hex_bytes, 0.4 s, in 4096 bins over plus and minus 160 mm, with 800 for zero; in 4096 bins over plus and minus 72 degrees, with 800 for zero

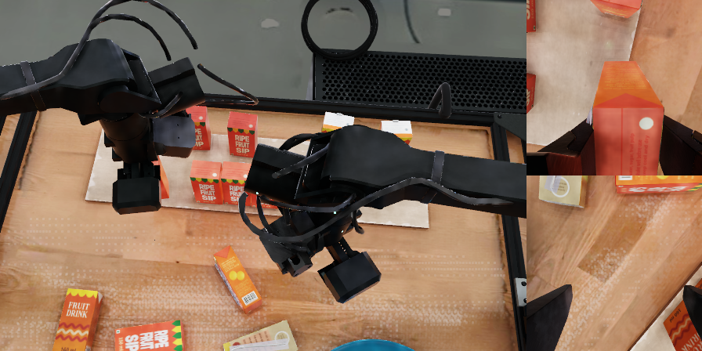R 75 701 216, -9 99 -7, -49 2 87, 71. L -173 718 343, 0 100 0, 11 0 -99, 29. Camera 848, 1 91 42, 100 -1 0

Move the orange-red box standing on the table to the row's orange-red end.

A4D39F99B88E84E4D21A78D176A8347F48118E7D37
